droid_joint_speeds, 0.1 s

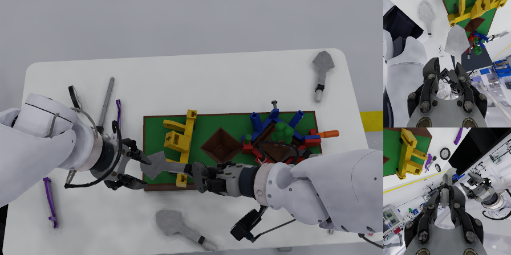R joints 52 -92 -69 -127 -100 29 26, 356 41 276, 32 76 -56, -51 64 57, 17. L joints -57 -58 77 -109 -136 37 -28, 367 157 279, -3 -52 -85, 89 -41 22, 34. Camera 139 72 1019, 39 -2 -92, -6 -100 0

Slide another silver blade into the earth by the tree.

[0.12, 0.09, 0.14, -0.23, 0.76, -0.30, -0.02, 1.00, -0.07, 0.22, 0.01, -0.34, 0.58, -0.65, 0.13, 0.68]
